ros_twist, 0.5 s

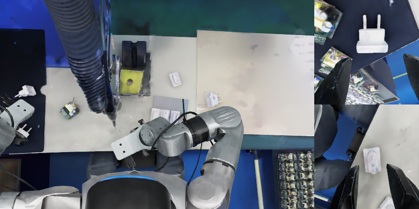R 117 -2 59, -16 31 -94, 90 43 -2, 32. L 136 333 56, -15 8 -99, -57 -82 2, 58. Camera 142 -4 857, 10 -8 -99, -1 -100 8

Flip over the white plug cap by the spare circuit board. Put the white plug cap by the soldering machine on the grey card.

right_twist: {linear: {x: -0.002, y: 0.004, z: -0.041}, angular: {x: 0.00, y: -0.01, z: 0.01}}
right_gripper: {position: 0.033}
left_twist: {linear: {x: -0.001, y: 0.005, z: -0.039}, angular: {x: 0.00, y: 0.00, z: 0.01}}
left_gripper: {position: 0.060}
